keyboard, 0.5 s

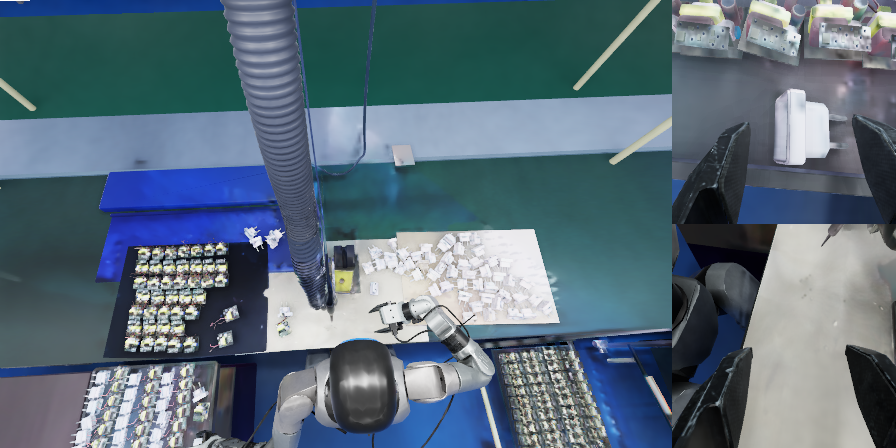R 120 962 91, -78 59 -19, -23 1 97, 51. L -415 1116 -260, -70 71 -9, -15 -2 99, 55. Camera 1064, 0 92 40, 100 0 0

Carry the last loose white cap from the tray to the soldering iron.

R> x1 L> a2 f9 x55
